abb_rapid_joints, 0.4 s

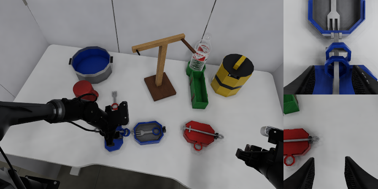R joints -11 44 -30 -3 43 3, 207 -338 205, 61 -9 -79, -15 -99 0, 36. L joints -36 100 -46 -27 24 62, 250 82 61, 12 -33 -93, -95 -30 -2, 45. Camera 20 -46 716, 52 9 -85, 17 -98 0
T_ROB_R: MoveAbsJ [-11.0,43.7,-29.5,-2.7,43.0,3.2], vmax, fine, tool0;
T_ROB_R: g_MoveTo 35.9;
T_ROB_L: MoveAbsJ [-35.9,99.9,-45.6,-27.2,24.3,61.6], vmax, fine, tool0;
T_ROB_L: g_MoveTo 45.3;

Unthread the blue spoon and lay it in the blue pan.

T_ROB_R: g_MoveTo 36.2;
T_ROB_L: MoveAbsJ [-36.7,100.6,-45.6,-26.9,24.1,61.2], vmax, fine, tool0;
T_ROB_L: g_MoveTo 39.7;
